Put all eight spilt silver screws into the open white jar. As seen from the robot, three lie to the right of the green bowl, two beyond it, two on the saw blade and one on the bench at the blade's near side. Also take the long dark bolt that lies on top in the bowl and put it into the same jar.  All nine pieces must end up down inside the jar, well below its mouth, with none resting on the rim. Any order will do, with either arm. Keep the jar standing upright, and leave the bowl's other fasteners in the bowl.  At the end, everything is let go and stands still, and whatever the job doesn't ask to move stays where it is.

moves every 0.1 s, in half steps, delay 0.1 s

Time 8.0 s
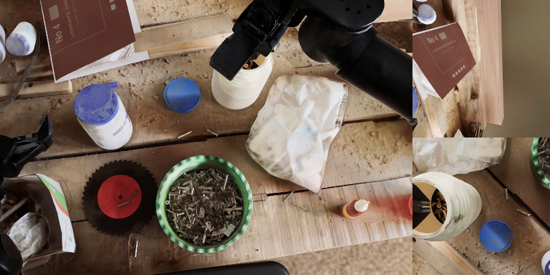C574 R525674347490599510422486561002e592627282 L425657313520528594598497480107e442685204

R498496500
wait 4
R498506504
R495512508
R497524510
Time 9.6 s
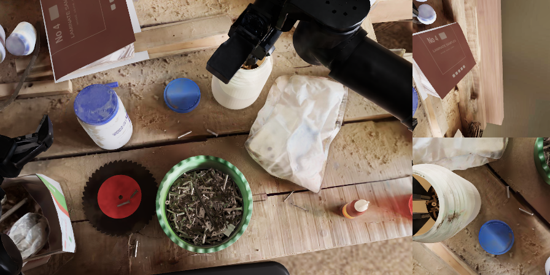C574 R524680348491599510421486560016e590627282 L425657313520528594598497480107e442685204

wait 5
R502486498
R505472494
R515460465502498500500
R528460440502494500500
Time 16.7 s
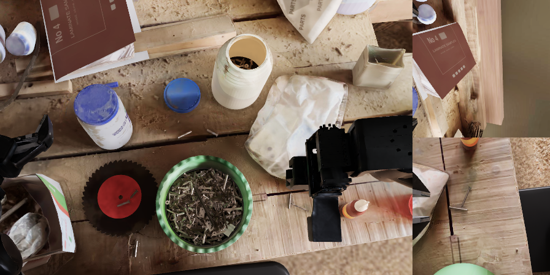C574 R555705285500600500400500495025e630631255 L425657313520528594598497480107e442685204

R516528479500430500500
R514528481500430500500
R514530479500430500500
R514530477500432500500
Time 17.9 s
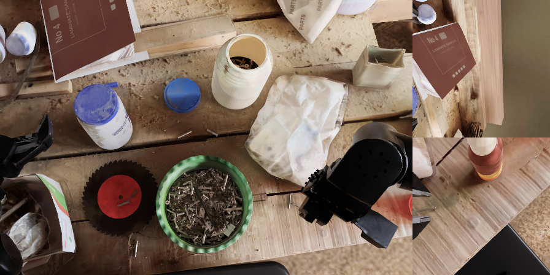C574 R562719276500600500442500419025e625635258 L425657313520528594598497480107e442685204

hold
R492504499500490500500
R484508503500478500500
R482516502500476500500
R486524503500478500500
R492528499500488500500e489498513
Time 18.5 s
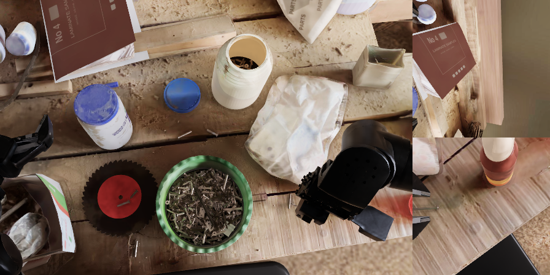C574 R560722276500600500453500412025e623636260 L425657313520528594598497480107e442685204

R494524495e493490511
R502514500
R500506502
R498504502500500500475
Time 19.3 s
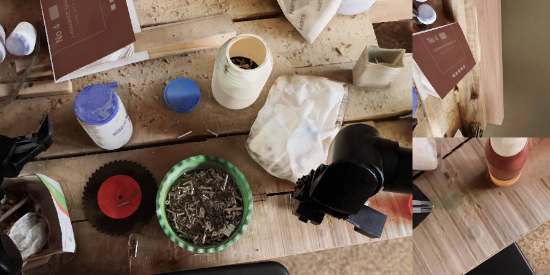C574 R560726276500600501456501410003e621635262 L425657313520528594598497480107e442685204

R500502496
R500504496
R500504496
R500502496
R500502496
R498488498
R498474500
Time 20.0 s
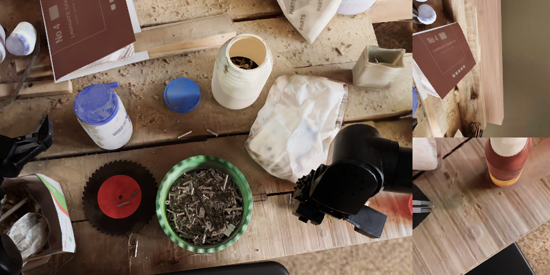C574 R559726276500600500456500410003e621634263 L425657313520528594598497480107e442685204

R492440521
R487414537
R473398570508500503498
R466396589510500503498e470424543
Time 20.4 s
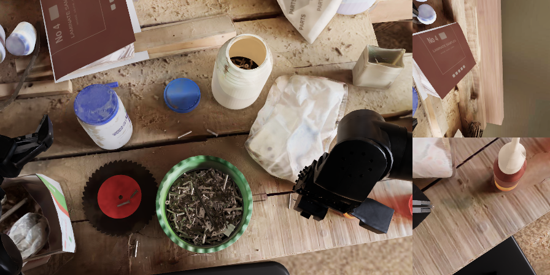C574 R558714279500600498456499410003e620629266 L425657313520528594598497480107e442685204

R456400604514510503498e462420547
R456404612514520503498
R453412616514534505498
R451418618514544505498
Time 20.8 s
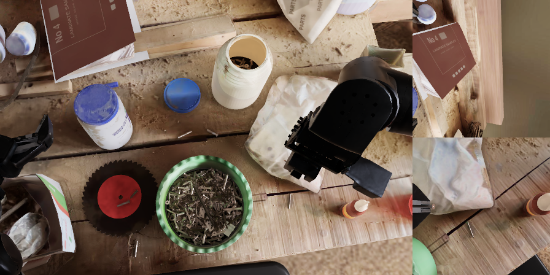C574 R549695297497600504447502415003e613616274 L425657313520528594598497480107e442685204

R453426618510550505498
R453428618507552507498
R453432618505552507498
R451434618503550506498
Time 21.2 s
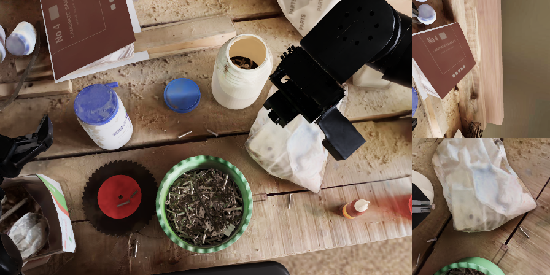C574 R539681320495599510420502440003e602607279 L425657313520528594598497480107e442685204

R451448614504542504498
R452458610502534502498
R460494591500522500498
R463524575502510500498
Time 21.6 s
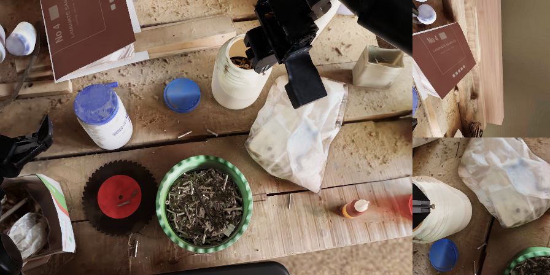C574 R530672342495599512407499464003e584603284 L425657313520528594598497480107e442685204

R476552544
R480562520
R491550507
R496534500
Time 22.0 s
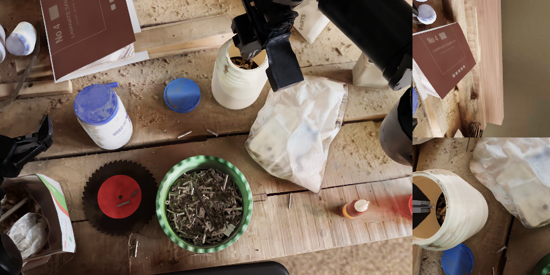C574 R526681350495599513406500467003e566607286 L425657313520528594598497480107e442685204

R498516500
R498506500
hold
hold
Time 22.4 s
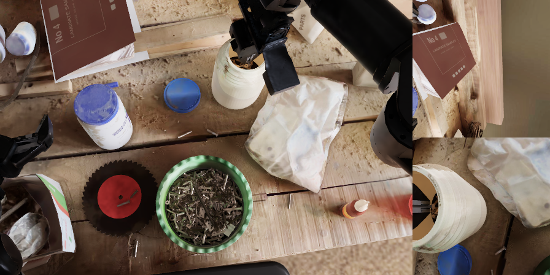C574 R526684350495599513406500467003e565609286 L425657313520528594598497480107e442685204

hold
R500502500500500500515
R500502498500500500515
R502484496500500500512
R502466496
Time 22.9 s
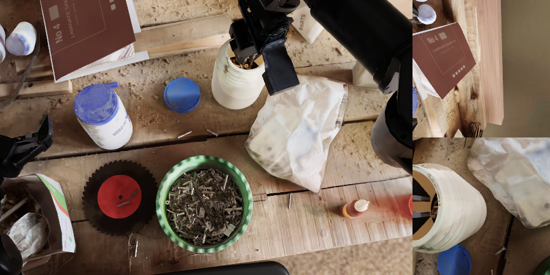C574 R526684350495599513406500467014e566609286 L425657313520528594598497480107e442685204

R510442477
R518428457500500500500
R537456421496500500510
R548488396494500499510
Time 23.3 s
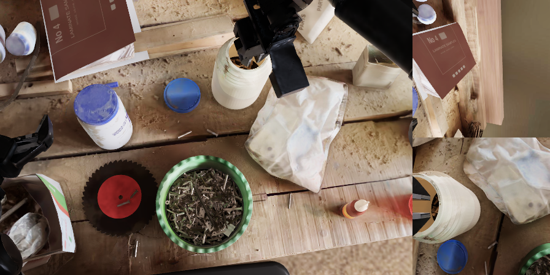C574 R528674343496599512405500468018e579606285 L425657313520528594598497480107e442685204

R556530375490506499507
R556550373490514497500
R554568368488522497500
R554576370486530499500
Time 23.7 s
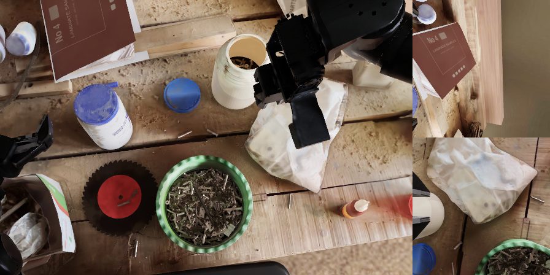C574 R537679320498600507403499475025e605607278 L425657313520528594598497480107e442685204

R552582372488536499500
R552586374490538497500
R547594378492534499500e568560436
R545600382494532499500e558562435
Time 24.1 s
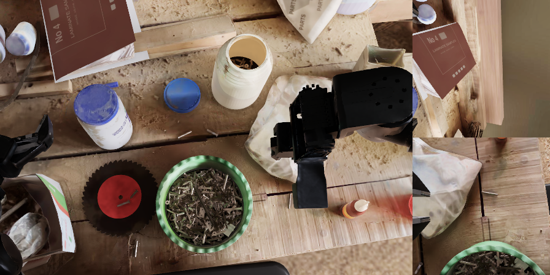C574 R547695297499600503400499501025e621615267 L425657313520528594598497480107e442685204

R536604397494522499500
R528606412494514499500
R519580446494508499500
R511556467494502499500
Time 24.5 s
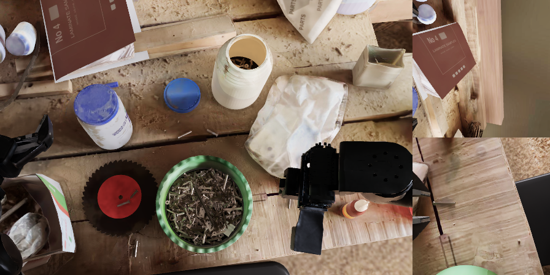C574 R553715281499600501401499516025e628625259 L425657313520528594598497480107e442685204

R503526492
R501508494
hold
hold
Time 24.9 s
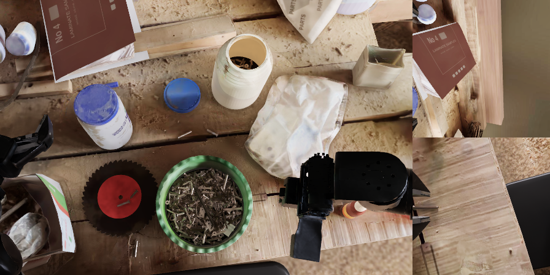C574 R554720278500600500401500516025e628627258 L425657313520528594598497480107e442685204

hold
R502512500
R502526500
R502532498
R500528498
R500518498
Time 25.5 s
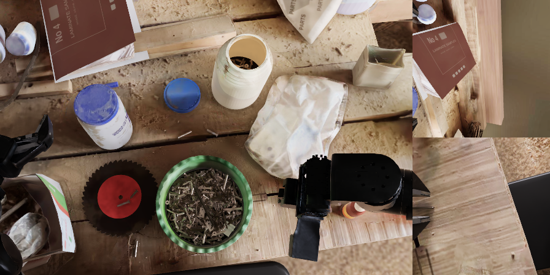C574 R554724278499600500401499516025e627629259 L425657313520528594598497480107e442685204

R500510498
R500506500500500500474
R502504500500500500474
R500504500500500500485
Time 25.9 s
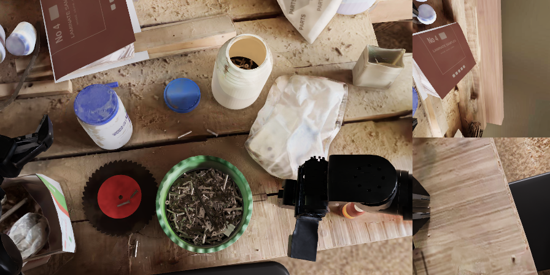C574 R554726278500600500401500516009e627629259 L425657313520528594598497480107e442685204

R502498498
hold
hold
hold
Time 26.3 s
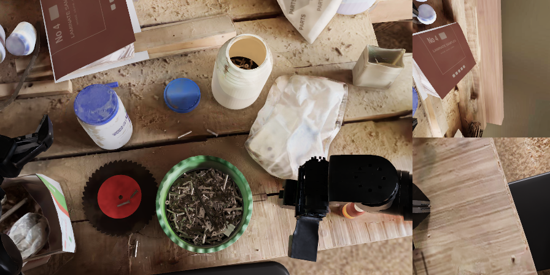C574 R554726278500600500401500516003e627629259 L425657313520528594598497480107e442685204

hold
R500482500
R500466502
R495426514502504500498
R492396523502508502498
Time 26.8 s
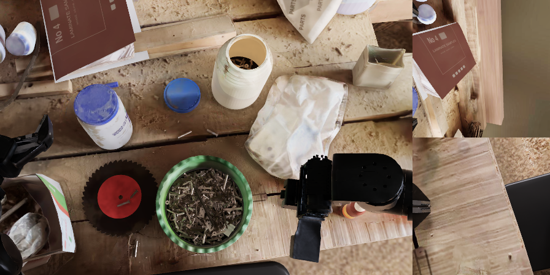C574 R555721278501600499401501517003e628627258 L425657313520528594598497480107e442685204

R479374550506524505498
R473370572508538505498
R459380593509548507498
R454394606509554507498e468492537
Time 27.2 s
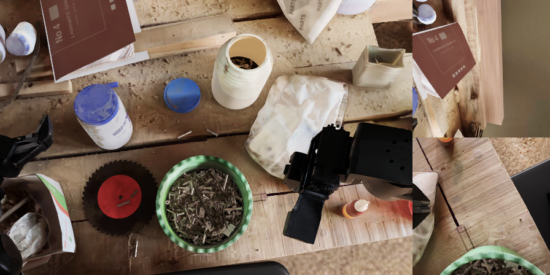C574 R551698287499600500407499538003e629621259 L425657313520528594598497480107e442685204

R449412618509558509498e451502550
R443428621505562511498
R442438623503560510498
R438438629505556511498
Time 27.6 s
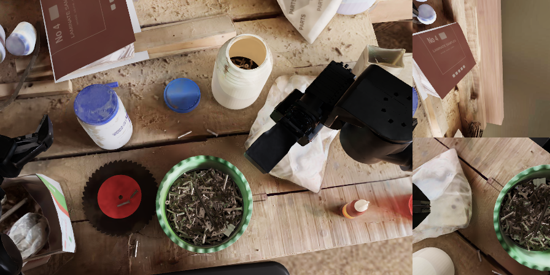C574 R542681310495600505432493573003e619619269 L425657313520528594598497480107e442685204

R440446631503550510498
R438452631503544508498
R447476620501530506498
R450498606502514504498
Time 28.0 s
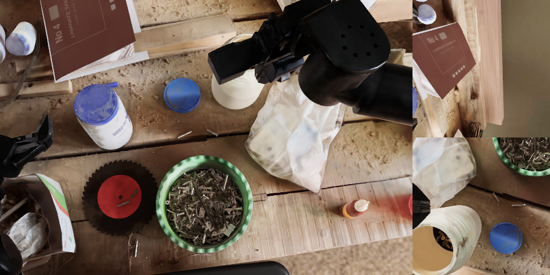C574 R531672336491599509461488591003e601618280 L425657313520528594598497480107e442685204

R467532573500506502498
R478554544
R490556517
R498542504
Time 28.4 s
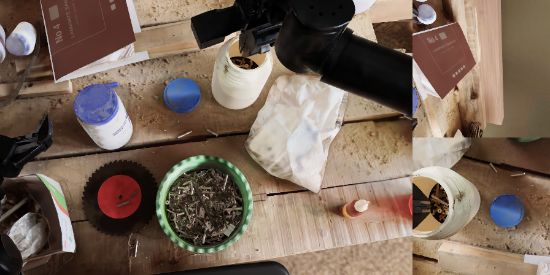C574 R525678349490599510465487593003e589620284 L425657313520528594598497480107e442685204

R498520500
R500510500
hold
hold
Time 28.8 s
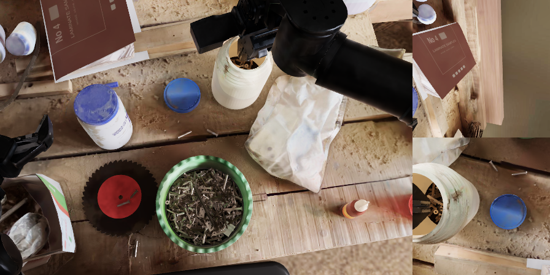C574 R525682350490599510465487593003e587622284 L425657313520528594598497480107e442685204

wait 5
R500500500500500500515
R500502500500500500515
R498486498500500500512
R498470496
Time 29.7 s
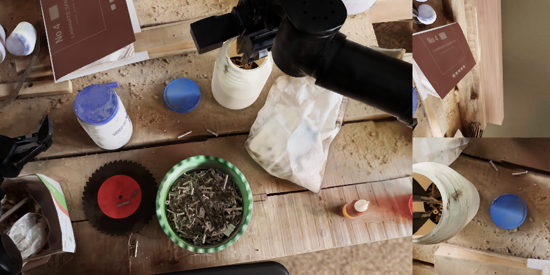C574 R525682350490599510465488593015e587622284 L425657313520528594598497480107e442685204

R480448480500500500510
R465436467500500500510
R429456439496494502507
R407482419494492503500
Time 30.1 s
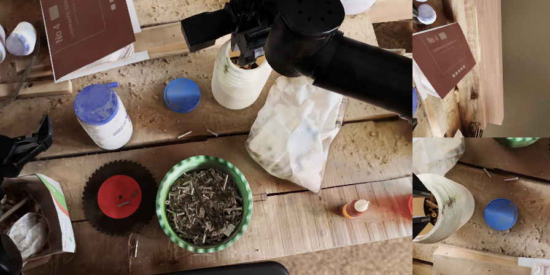C574 R520674344491599508466489593024e586619284 L425657313520528594598497480107e442685204

R398522410491488505500
R404548413489488505500
R423588425486490503500
R437614438486488503500
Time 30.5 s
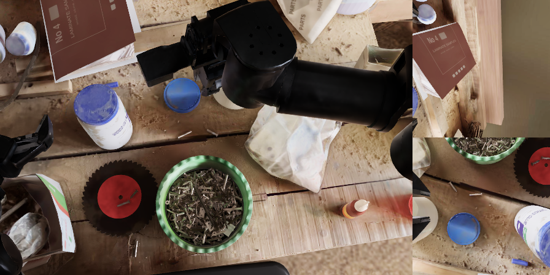C574 R501678329487599502460493591025e578623285 L425657313520528594598497480107e442685204

R462636456486490503500
R475642468488492503500
R488634479490496501500
R494622483492498501500
